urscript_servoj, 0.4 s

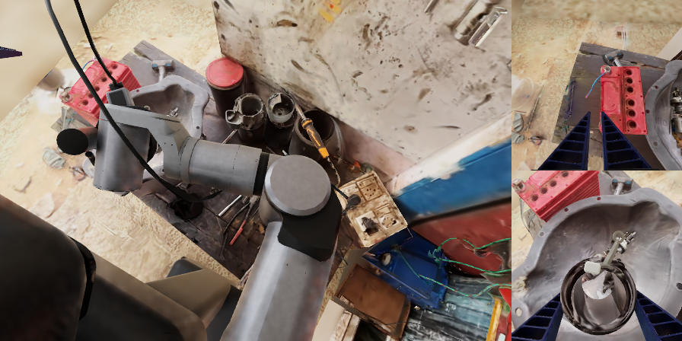R joints -94 -18 69 -102 -55 67 -29, 324 221 233, 34 55 -76, 77 -63 -11, 79. L joints -70 138 -84 -107 132 30 110, 345 559 348, 70 6 -71, 9 -100 0, 16. Camera 187 -172 778, 30 16 -94, 44 -90 -1
servoj([-1.6397, -0.3109, 1.2077, -1.7872, -0.9582, 1.1765, -0.4978]) # right
rq_move(60) # right
servoj([-1.2265, 2.4158, -1.4726, -1.8707, 2.2962, 0.5208, 1.9114]) # left
rq_move(215) # left

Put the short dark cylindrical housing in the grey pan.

servoj([-1.4058, -0.1880, 1.2540, -1.4948, -0.7781, 0.6826, -0.6051]) # right
rq_move(160) # right
rq_move(213) # left
